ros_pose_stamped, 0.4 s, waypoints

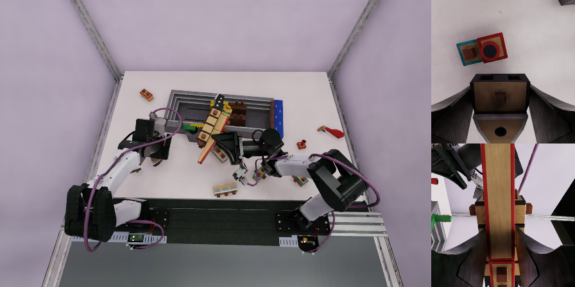R 231 29 229, -9 99 7, -19 -8 98, 31. L 268 262 64, 56 -11 -82, -21 -98 -1, 63. Camera -168 6 935, 48 2 -88, 2 -100 -2
right_pose: {position: {x: 0.2312, y: 0.0292, z: 0.2286}, orientation: {x: -0.099, y: 0.675, z: 0.730, w: 0.040}}
right_gripper: {position: 0.0313}
left_pose: {position: {x: 0.2682, y: 0.2619, z: 0.0643}, orientation: {x: 0.949, y: -0.102, z: 0.297, w: 0.028}}
left_gripper: {position: 0.0632}

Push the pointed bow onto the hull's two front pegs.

right_pose: {position: {x: 0.2320, y: 0.0319, z: 0.2175}, orientation: {x: -0.087, y: 0.686, z: 0.722, w: 0.027}}
right_gripper: {position: 0.0000}
left_pose: {position: {x: 0.2544, y: 0.2467, z: 0.1137}, orientation: {x: 0.931, y: -0.085, z: 0.326, w: 0.141}}
left_gripper: {position: 0.0220}
